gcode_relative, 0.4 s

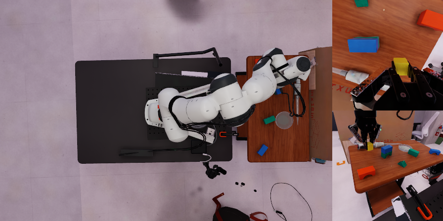R 580 235 65, 0 -1 -100, -35 94 -1, 29. Camera 9 69 2018, -3 -3 -100, 100 2 -3

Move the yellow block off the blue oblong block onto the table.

G91 G1 X0.5 Y0.9 Z-18.7 A0.0 B0.0 C0.0 S0.4
